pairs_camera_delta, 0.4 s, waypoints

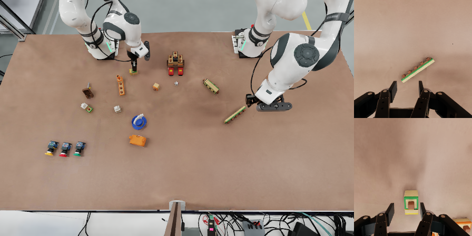R -283 -340 1058, -21 34 92, 15 94 -32, 54. L 377 -65 783, 2 33 94, -100 2 1, 46. Camera 928, -2 -33 -94

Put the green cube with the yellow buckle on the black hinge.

R: position x=-9 y=+19 z=+30 rotation rx=-1.3 ry=-1.6 rz=+0.4 grip=-1 | L: position x=+0 y=+0 z=+0 rotation rx=+0.1 ry=-0.1 rz=+0.0 grip=-1
